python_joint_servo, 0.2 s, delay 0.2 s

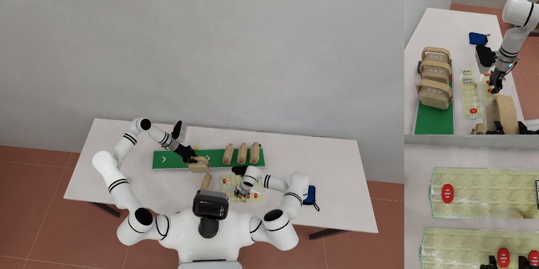R joints 41 88 -151 -93 54 67 63, 245 -192 29, 1 -1 -100, 8 -100 1, 35. L joints -61 -68 126 65 -127 -79 67, 346 64 322, -13 -65 -75, -99 8 11, 22. Camera -120 2 1398, 49 2 -87, 1 -100 -2
right.servo_j([0.718, 1.542, -2.635, -1.621, 0.937, 1.164, 1.094])
right.gripper.move(0.035)
left.servo_j([-1.067, -1.187, 2.200, 1.127, -2.224, -1.378, 1.167])
left.gripper.move(0.022)

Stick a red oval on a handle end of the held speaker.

right.servo_j([0.708, 1.560, -2.646, -1.590, 0.925, 1.140, 1.082])
left.gripper.move(0.000)
